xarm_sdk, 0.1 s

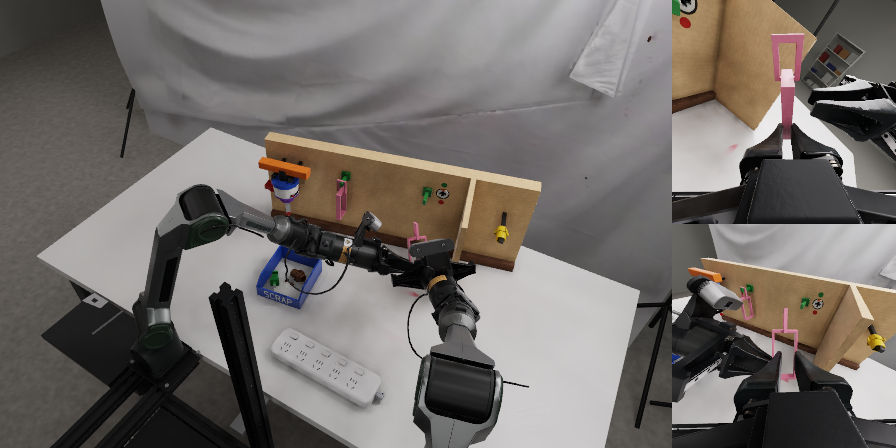R 391 -108 212, 73 56 -39, 63 -77 9, 17. L 390 -70 167, 45 -84 -29, -65 -54 54, 11. Camera -314 -331 1018, 60 38 -70, 53 -85 0
right.set_servo_cartesian([391.0, -107.7, 211.5, 167.0, -66.6, 51.3])
right.set_gripper_position(147)
left.set_servo_cartesian([390.0, -70.3, 166.7, 118.5, -52.2, 5.1])
left.set_gripper_position(95)

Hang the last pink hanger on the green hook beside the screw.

right.set_servo_cartesian([359.5, -137.9, 223.2, 165.9, -65.7, 51.4])
right.set_gripper_position(149)
left.set_servo_cartesian([428.8, -82.3, 127.0, 138.9, -50.1, -2.3])
left.set_gripper_position(0)
